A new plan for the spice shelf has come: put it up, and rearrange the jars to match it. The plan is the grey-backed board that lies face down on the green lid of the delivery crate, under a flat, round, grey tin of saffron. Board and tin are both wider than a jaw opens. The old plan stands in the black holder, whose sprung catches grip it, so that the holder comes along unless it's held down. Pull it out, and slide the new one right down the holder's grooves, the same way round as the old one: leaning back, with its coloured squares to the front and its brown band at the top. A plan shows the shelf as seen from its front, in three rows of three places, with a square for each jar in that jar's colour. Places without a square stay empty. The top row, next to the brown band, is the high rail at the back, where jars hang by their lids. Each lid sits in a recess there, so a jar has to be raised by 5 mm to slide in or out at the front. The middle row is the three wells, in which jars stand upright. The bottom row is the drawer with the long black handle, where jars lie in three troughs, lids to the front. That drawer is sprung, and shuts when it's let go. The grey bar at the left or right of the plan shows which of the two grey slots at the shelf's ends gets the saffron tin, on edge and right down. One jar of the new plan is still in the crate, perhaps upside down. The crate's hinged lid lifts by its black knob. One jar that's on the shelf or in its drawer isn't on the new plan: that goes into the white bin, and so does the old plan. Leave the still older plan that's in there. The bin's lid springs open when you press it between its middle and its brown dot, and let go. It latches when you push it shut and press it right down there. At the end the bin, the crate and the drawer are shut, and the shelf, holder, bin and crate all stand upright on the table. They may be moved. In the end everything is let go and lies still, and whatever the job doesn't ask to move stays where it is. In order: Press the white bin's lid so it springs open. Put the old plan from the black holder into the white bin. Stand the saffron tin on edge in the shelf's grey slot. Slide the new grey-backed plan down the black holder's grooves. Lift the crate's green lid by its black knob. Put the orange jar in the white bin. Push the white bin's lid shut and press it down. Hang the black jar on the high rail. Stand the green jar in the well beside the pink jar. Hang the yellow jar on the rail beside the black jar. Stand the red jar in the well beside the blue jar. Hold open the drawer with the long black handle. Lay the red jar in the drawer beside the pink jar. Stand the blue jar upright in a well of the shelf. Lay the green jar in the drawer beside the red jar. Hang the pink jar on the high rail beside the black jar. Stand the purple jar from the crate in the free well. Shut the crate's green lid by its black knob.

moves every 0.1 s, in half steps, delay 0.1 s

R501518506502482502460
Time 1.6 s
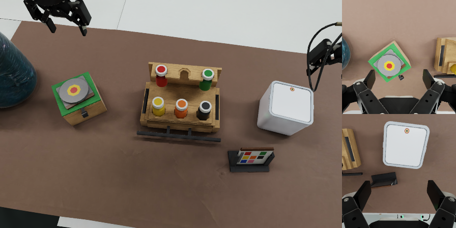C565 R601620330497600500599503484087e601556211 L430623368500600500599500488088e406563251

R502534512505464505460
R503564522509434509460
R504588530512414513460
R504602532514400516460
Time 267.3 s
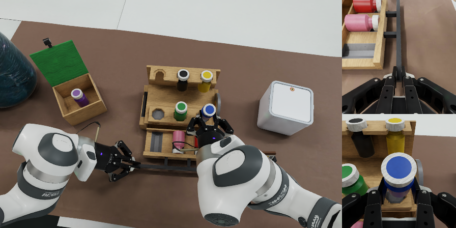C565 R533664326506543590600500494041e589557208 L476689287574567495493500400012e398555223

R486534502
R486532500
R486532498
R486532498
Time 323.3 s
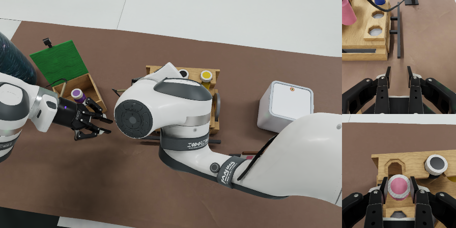C565 R494649348509570571599500487037e583571237 L454668314574567496494500400033e392555220

R488500532
R486502534
R485504538
R486504544
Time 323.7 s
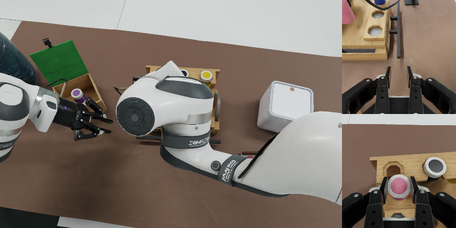C565 R495649349509570571599500487037e583571237 L454668314574567496494500400033e392555220

R487504552
R487504556
R489504558
R492504560
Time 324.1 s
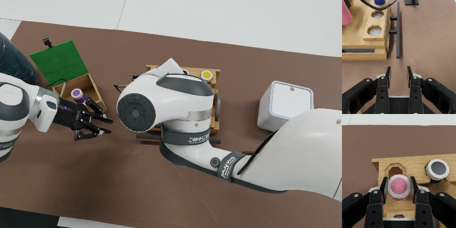C565 R494649351508570571599501487037e583572238 L454668314574567496494500400033e392555220

R493506551
R492506545
R493510537
R492516533
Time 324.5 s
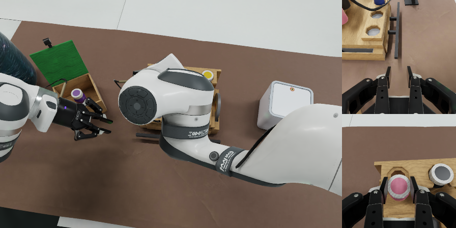C565 R494649354508570571599502487037e583574240 L454668314574567496494500400033e392555220

R492516531
R492514529
R494514529
R494514529
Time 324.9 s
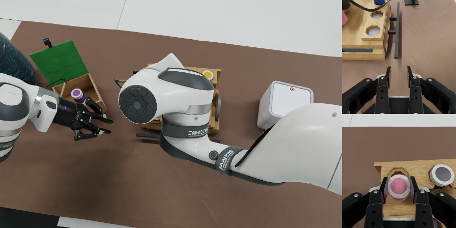C565 R494649354508570571599502487037e582574240 L454668314574567496494500400033e392555220

R494514529
R494514529
R493512525
R492508519
R491508509
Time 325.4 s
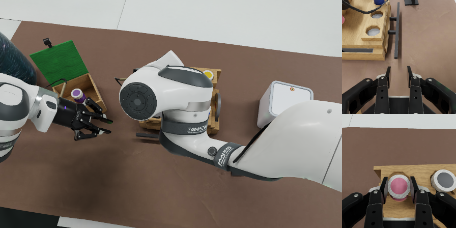C565 R494650357508570571599501488037e582576242 L454668314574567496494500400033e392555220

R492508501
R492508497
R493508495
R493506493
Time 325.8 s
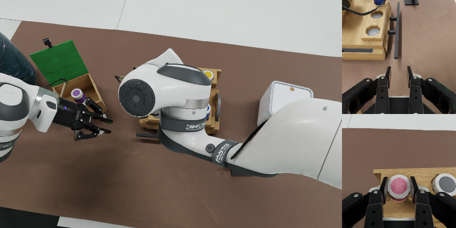C565 R494650359509570571599500488037e581577243 L454668314574567496494500400033e392555220

R493502493
R493502493
R493502493
R493502493500498502521 L500500500500500500524
R493502493500498502521 L500500500500500500524
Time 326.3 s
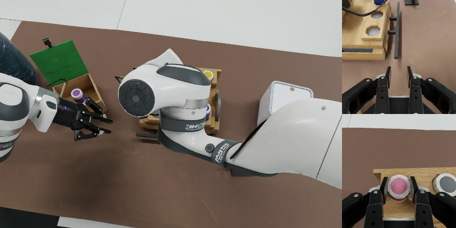C565 R494650359509570571599500488037e581577243 L454668314574567496494500400033e392555220

R493502493500498502521 L500500500500500500523
R495500493500498502517 L500500500500500500511
R504494499
R513488504
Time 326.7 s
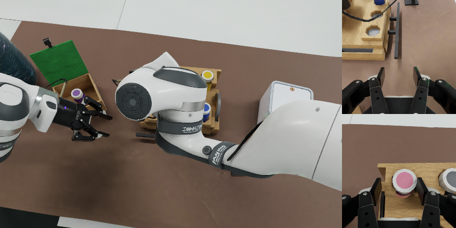C565 R492652357508571570599500489058e580578244 L454668314574567496494500400057e392555220

R513488506
R515488504
R512490502
R508490499
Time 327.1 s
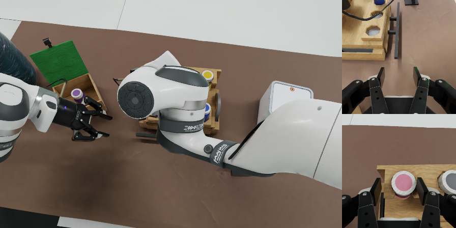C565 R492652358507571571599500489058e581578244 L454668314574567496494500400057e392555220

R505492495
R503494494
R502478471 L487500512512504515500
R502460451 L475502523524508529500
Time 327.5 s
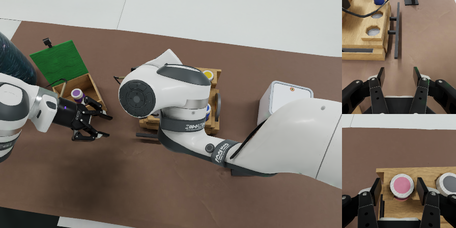C565 R493650358507570571599501489058e581577243 L454668314574567496494501400057e392555220

R542456434496504499500 L464502531534514546500
R587458424490508499500 L458498534542518555500
R634472426488510500500 L452496536542518559500
R658482429486508500500 L446498537542518561500
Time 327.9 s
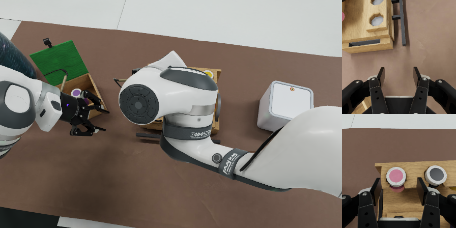C565 R497644351508571570599502487058e584570236 L449669320558581506484518403057e392555216

R668490430486508498500 L441500540538518562500
R668492430486508498500 L439504540537516564500
R662488428488508498500 L439504542535516566500
R658484429490508497500 L439506542533516566500
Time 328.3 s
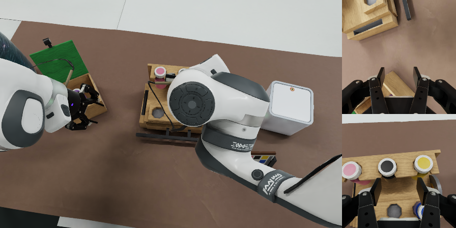C565 R521643343510576564598502482058e591560219 L442668327531593522466532412057e394555212

R656480431490508499500 L439506542529518569500
R655476433492506499500 L437508545527518569500
R653472436492506501500 L438510548523516572500
R649472436492506501500 L440512552520514572500
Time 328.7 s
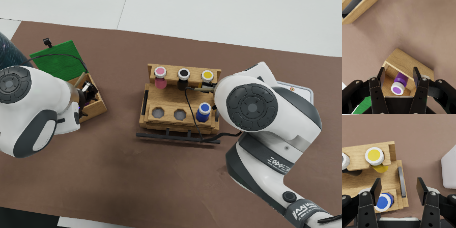C565 R546643335514580558597500476058e590555199 L434667333500593537444531423057e401555210

R625474441492504503500 L443514556516514573500
R600478447492502503500 L446512564514512573500
R552482463497498504500 L448510567513510569500
R515488476497494504500 L453508569513510565500
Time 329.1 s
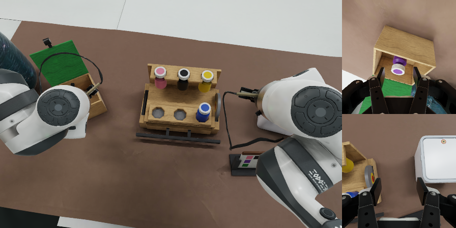C565 R568640327518582554596499470058e590555185 L425667337470582549427514433057e408555212

R488490487499492504500 L469510556507504541500
R479492493499492504500 L482510545503500522500
R477490497499492504500 L487506538501498510500
R480490499499492504500 L486504532503496506500
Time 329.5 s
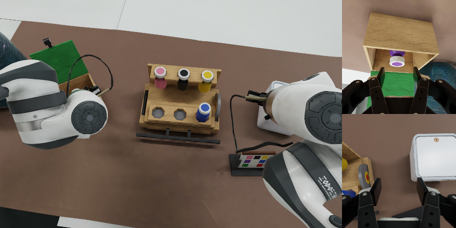C565 R571640325518582554595499470058e591555182 L422668342457573553422500437057e410555218

R484490500498494502500 L488504528503496506500
R490490501 L489504526503496504500
R496492501 L493506523
R498496502 L498508516
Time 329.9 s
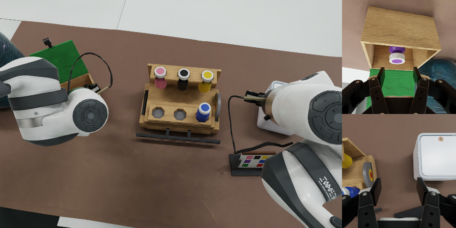C565 R569640325515583554596500473058e591555182 L421667344455571554423499437057e410556220

L499508510
L500504502
hold
L499496496
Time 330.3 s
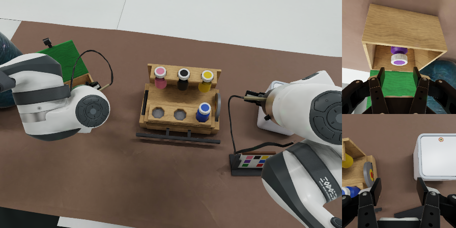C565 R568639325515583554596500473058e591555181 L421669346455572553423499436057e409556224

L499494496
L497494496
L497494496
L497494496
L497494496
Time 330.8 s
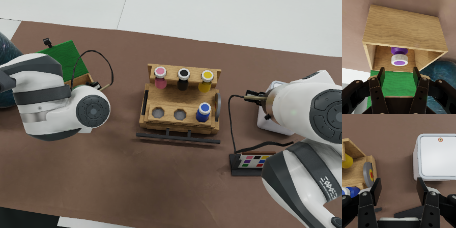C565 R569639325515583554596500473058e591555181 L421669346455572553423500436057e409556224

L497494496
L497494496
L497494496
L497496496
L497498494
L497500494
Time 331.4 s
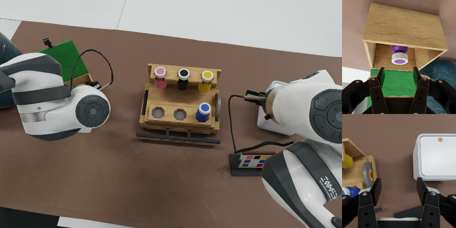C565 R569639325515583554596500473058e591555181 L421668346455571554423500436057e409556223

L497502494
L499502496
hold
hold
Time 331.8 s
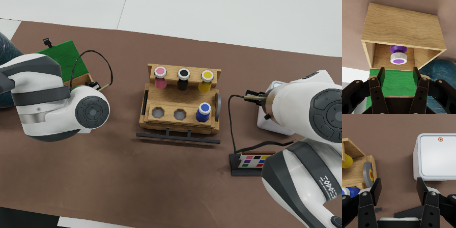C565 R569639325515583554596500473058e591555182 L420668345455571554423500436057e409556223

hold
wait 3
L495510509
L488522518
L481534527
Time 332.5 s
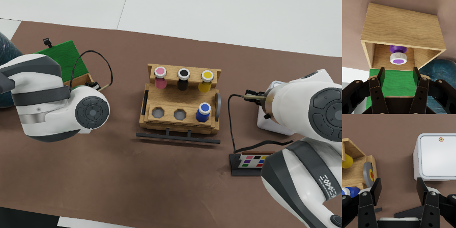C565 R568639325515583554596500473058e591555182 L420668346454571554423499436057e409556223

L474546534
L475558538
L477564543495498495500
L489554540495498495500
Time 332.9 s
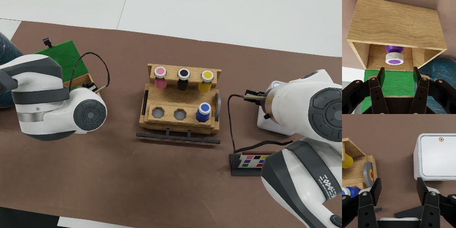C565 R568639325515583554596500473058e591555182 L416671347453569555423498436057e409556226

L499540536497500492500
L504528532497500494500
L505520526499500494500
L505516524
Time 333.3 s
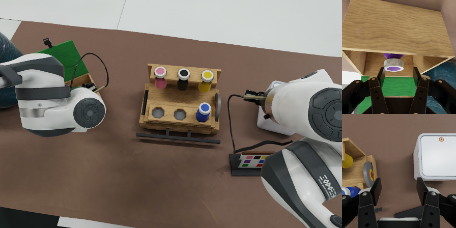C565 R568639325515583554596500473058e591555182 L414674349453570554423498436057e407556231

L505516522
L505518520
L502516514
L501512508
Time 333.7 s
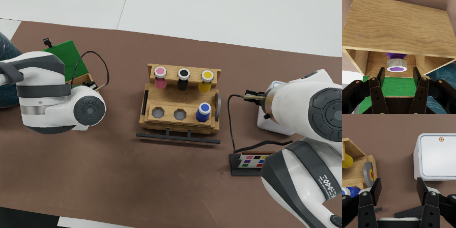C565 R568639325515583554596500473058e591555182 L415675351454570554423499436057e407557233

L503504504
hold
L502494498
L499492496
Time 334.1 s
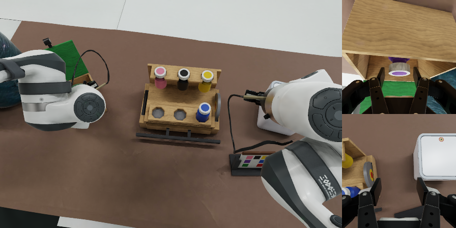C565 R568639325515583554596500473058e591555182 L415677353455571553423500436057e406557236

L499494496
L499494496
L499494496
L499494496
L499494496
L499494496
L499494496
L499494494
L499496494
L499498494
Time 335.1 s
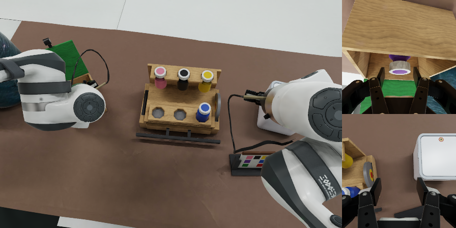C565 R568639325515583554596500473058e591555182 L415677353455571554423500436057e406557235

L501500494
L501502494
L499502496
hold
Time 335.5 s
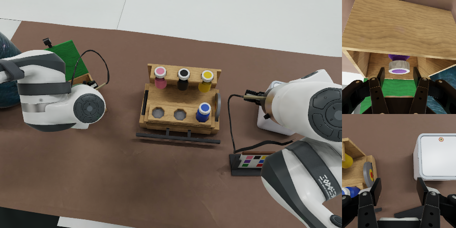C565 R568639325515583554596500473058e591555182 L415676352455571554423500436057e406557235

hold
hold
hold
L500500500500498500460
L500500500500498500460
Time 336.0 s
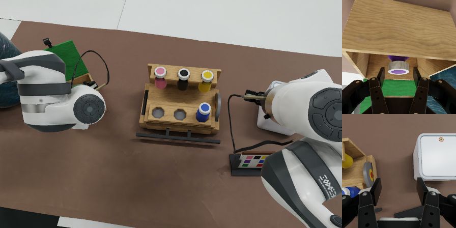C565 R568639325515583554596500473058e591555182 L415676352455571554423500436056e406557235

L500500500500500500460
L500500500498500500461
L500500500498500500463
L500500500498500500463
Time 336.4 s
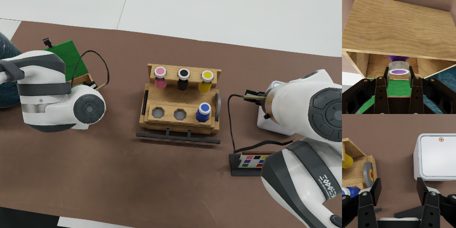C565 R568639325515583554596500473058e591555182 L415676352455571554423500436038e406557235

L500500500498500500463
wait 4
L500480500
L500458502
L500422502
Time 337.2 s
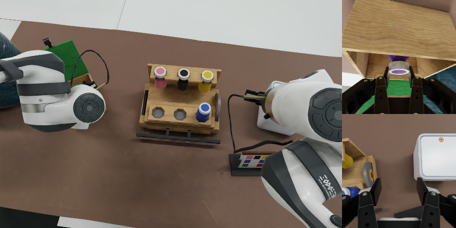C565 R568639325515583554596500473058e591555182 L415676352454572553424499435038e407557233

L501390504
L504368503
L506360501506504503490
L547392486511514505490
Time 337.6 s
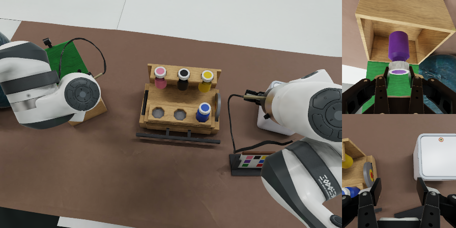C565 R568639325515583554596500473058e591555182 L416662352455572552424499435038e408556224

L589430472513526504490
L624468460513534504490
L641490451513538504490
L641496451515538504490
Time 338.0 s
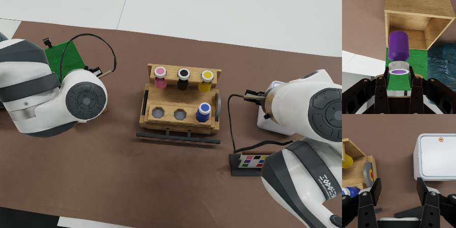C565 R568639325515583554596500473058e591555182 L430650349461568562416501446038e410556213

L639492456519538506490
L640490458521538503490
L642488459521538503490
L642486461520538501490
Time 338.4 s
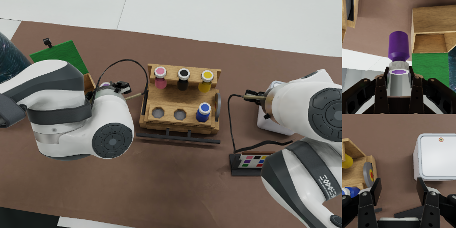C565 R568639325515583554596500473058e591555182 L453650341473563573407502464038e412556208

L644486461520540501490
L647484465520540501490
L649482466520540501490
L628498475516532500490
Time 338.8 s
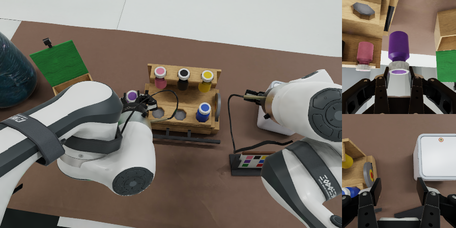C565 R568639325515583554596500473058e591555182 L475648333487555582401501484038e413557206

L607518486512526496490
L569524501505516495490
L542524513499508496490
L525516519497504496490
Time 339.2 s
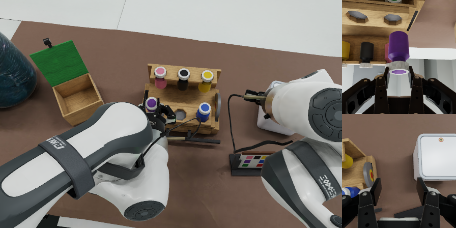C565 R568639325515583554596500473058e591555182 L488648328497549587400500497038e414557207

L519510520
L517506520
L516506518
L514506516
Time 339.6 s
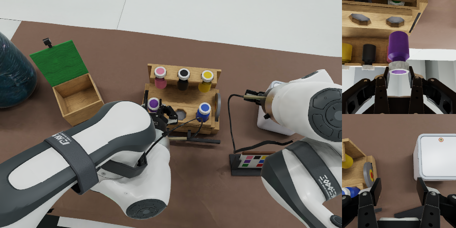C565 R568639325515583554596500473058e591555182 L489649329498550587400500498038e414557209

L510508513
L503506510
L501502504
hold
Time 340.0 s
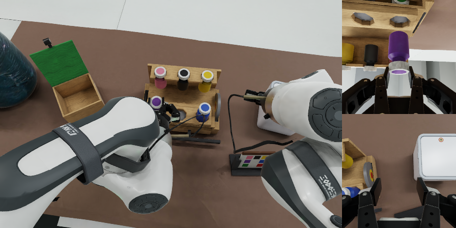C565 R568639325515583554596500473058e591555182 L491650331499550586400502498038e415556213

L497494496
L497494496
L497494496
L497494496
L497494496
L497494496
L497494496
L497494496
L497494496
L497496496
L497498496
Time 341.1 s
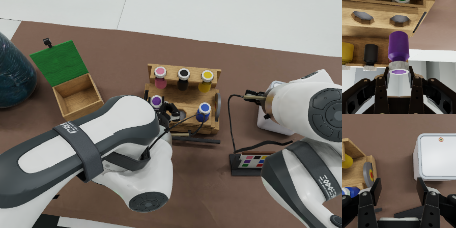C565 R568639325515583554596500473058e591555182 L491650331499550586400502498038e415556213

L497502494
L497504494
L497506494
L499504496
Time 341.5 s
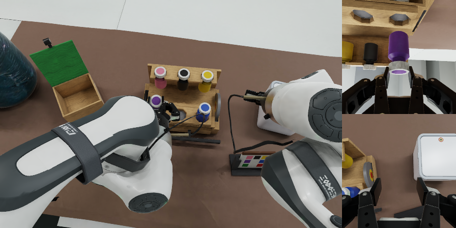C565 R568639325515583554596500473058e591555182 L491649331499550587400502498038e415556213

hold
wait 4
L500506500
L500512500
L500518500
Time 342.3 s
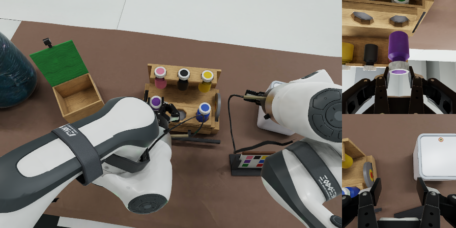C565 R568639325515583554596500473058e591555182 L490650331499550587400502498038e415556213

L500522502
L503518504
L505514505
L505512507
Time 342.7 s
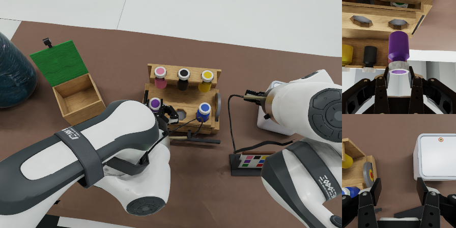C565 R568639325515583554596500473058e591555182 L490652330500550587400502498038e415556213

L505510507
L505510507
L505510507
L505510507
L505510507
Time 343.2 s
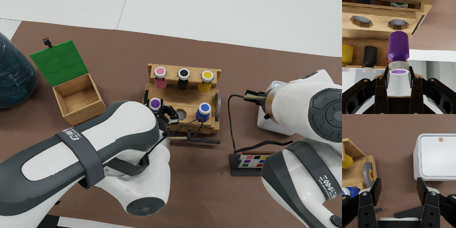C565 R568639325515583554596500473058e591555182 L490652330500549587400502498038e415556213

L505508507
L505504507
L507500507
L505498505
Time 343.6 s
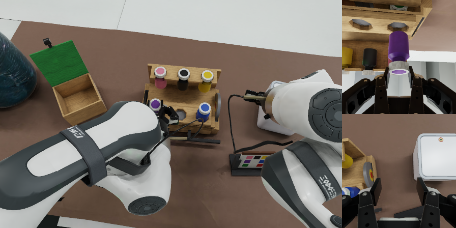C565 R568639325515583554596500473058e591555182 L490653330499550587400502498038e415556214

L503498504
hold
hold
hold
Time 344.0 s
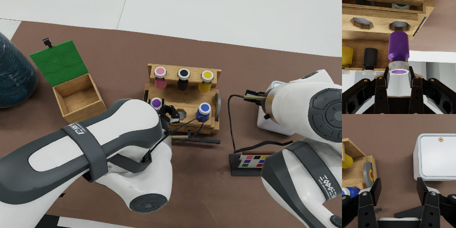C565 R568639325515583554596500473058e591555182 L491653331499550586400502498038e415556216

hold
L498504498
L498510498
L498514498
L497520496
L497522492
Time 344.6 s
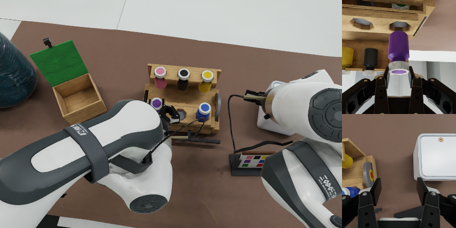C565 R568639325515583554596500473058e591555182 L491654331500550587400502499038e415556216

L495522491
L494520489
L492520487
L492520485
